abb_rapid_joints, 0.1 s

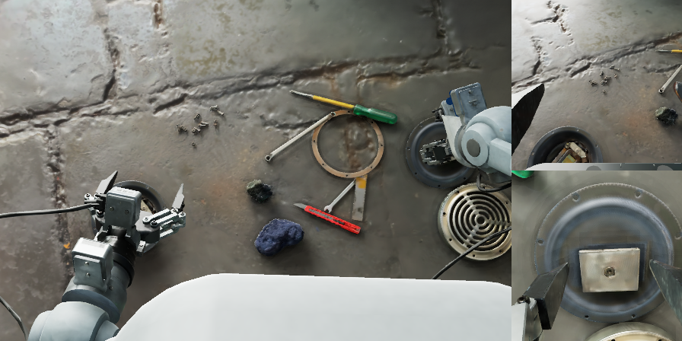R joints -16 43 -68 75 89 -29 21, 433 -314 38, 22 -3 -97, 30 -95 10, 70. L joints 113 -75 -29 -124 -10 16 0, 308 198 251, 81 -15 -56, -16 -99 2, 101. Camera 97 30 1192, 24 1 -97, 4 -100 0
T_ROB_R: MoveAbsJ [-15.9,42.6,-67.7,74.6,89.1,-29.5,21.5], vmax, fine, tool0;
T_ROB_R: g_MoveTo 70.3;
T_ROB_L: MoveAbsJ [113.5,-75.0,-29.3,-124.0,-10.1,15.7,0.3], vmax, fine, tool0;
T_ROB_L: g_MoveTo 101.4;

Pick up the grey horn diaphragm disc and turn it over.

T_ROB_R: MoveAbsJ [-14.4,43.0,-70.4,74.1,90.5,-28.7,21.2], vmax, fine, tool0;
T_ROB_R: g_MoveTo 28.5;
